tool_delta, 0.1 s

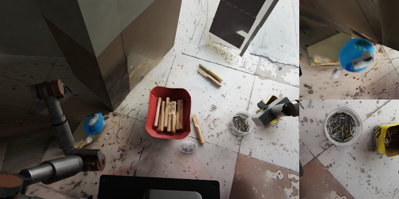R 521 1146 391, 3 96 27, 81 -18 56, 72. L -381 1143 437, 1 97 24, 78 -15 60, 72. Camera 1477, 1 93 37, 100 -1 0

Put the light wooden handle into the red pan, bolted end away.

R502468521501501505499 L500500500
